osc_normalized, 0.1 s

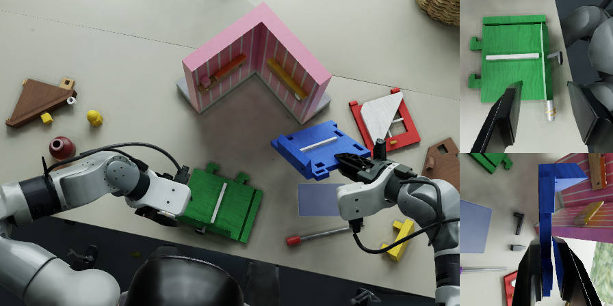R 300 -172 155, 37 66 -66, 66 32 68, 10. L 178 73 71, -12 -62 -77, -98 18 1, 44. Camera 77 -32 936, 25 5 -97, 20 -98 0

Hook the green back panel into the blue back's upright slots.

[0.000, 0.000, 0.000, 0.000, 0.000, 0.000, 1.00, -0.003, 0.009, -0.014, -0.021, 0.003, 0.018, -0.09]
